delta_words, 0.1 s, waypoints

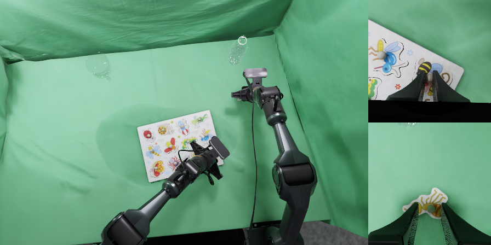R 252 999 312, -2 94 34, 100 1 4, 27. L 102 1013 69, 34 90 27, 62 0 -79, 11. Camera 1037, 0 98 19, 100 0 0

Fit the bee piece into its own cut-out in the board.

R down 5 near 1 tipaway 1 open 2 L right 0 tipaway 0 open 17
